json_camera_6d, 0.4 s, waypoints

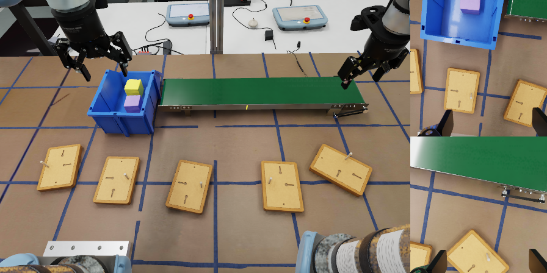R 433 -149 648, 12 50 86, 98 -22 0, 88. L -241 -148 571, 5 58 82, 99 -13 3, 88. Camera 746, -4 -56 -83
{"right": {"position": [0.433, -0.149, 0.648], "rotation": [-0.187, -0.838, 0.513, 0.975, -0.221, -0.004], "gripper": 0.088}, "left": {"position": [-0.241, -0.148, 0.571], "rotation": [-0.126, -0.807, 0.578, 0.991, -0.132, 0.031], "gripper": 0.088}}

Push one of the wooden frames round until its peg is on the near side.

{"right": {"position": [0.433, -0.149, 0.648], "rotation": [-0.187, -0.838, 0.513, 0.975, -0.221, -0.004], "gripper": 0.088}, "left": {"position": [-0.183, -0.030, 0.653], "rotation": [-0.657, -0.604, 0.451, 0.752, -0.562, 0.345], "gripper": 0.088}}
